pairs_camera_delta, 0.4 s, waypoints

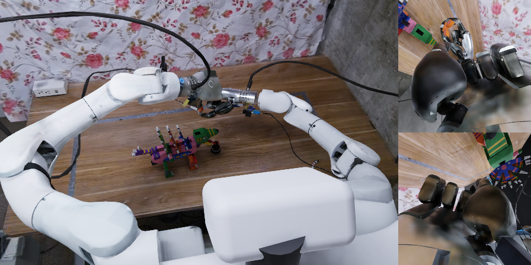R 5 -68 1165, -74 66 16, 55 72 -42, 6, tips 5 -163 233, 5 -177 235, 9 -149 145, 31 -152 139, 49 -153 126. L 19 -97 1032, -11 20 97, 84 -51 20, 20, tips -31 156 224, -30 186 222, -17 158 128, 3 162 122, 21 171 111. Camera 1060, 0 -62 -78

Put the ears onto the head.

R: position x=+1 y=-1 z=-7 rotation rx=-1.7 ry=-1.3 rz=+1.7 grip=-6 | L: position x=+0 y=+0 z=+0 rotation rx=+0.1 ry=+0.0 rz=-0.1 grip=+2 thumb thumb_x=+0 thumb_y=+0 thumb_z=+0 ring ring_x=+0 ring_y=+0 ring_z=+0
